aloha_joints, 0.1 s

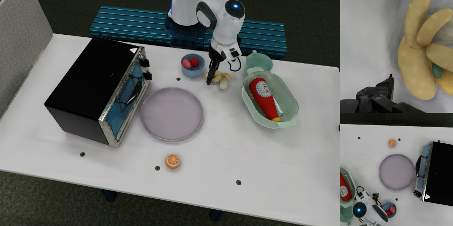R joints 3 18 18 -156 -30 164 -31, 294 155 19, -9 -7 -99, 98 -15 -8, 82. Camera 1101 99 918, -54 -9 -84, -16 99 -1
[0.056, 0.316, 0.321, -2.729, -0.517, 2.855, -0.538, 0.99]

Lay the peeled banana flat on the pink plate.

[0.062, 0.323, 0.313, -2.738, -0.528, 2.899, -0.521, 0.51]
